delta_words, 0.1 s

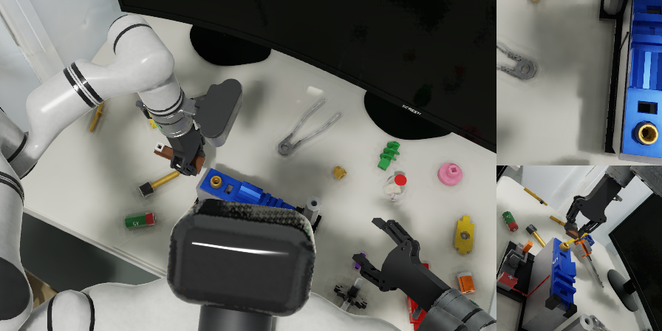R 192 790 237, -54 41 74, 36 -68 64, 62. L -96 853 408, 13 99 -2, -36 3 -93, 30. Camera 981, 0 91 42, 100 0 0

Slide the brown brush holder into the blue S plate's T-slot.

R right 0 L right 15 up 18 near 40 cw 20 tipleft 3 close 30
